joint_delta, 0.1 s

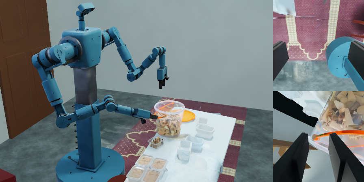R joints 114 -85 60 91 29 -41 -35, 585 -183 177, 71 60 -37, -71 61 -35, 24. L joints -118 -88 106 -109 -14 132 -22, 472 409 176, 4 -3 -100, -2 -100 3, 72. Camera 1042 -1734 939, -33 88 -34, 94 35 0

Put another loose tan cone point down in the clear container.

R584561428516580442418499
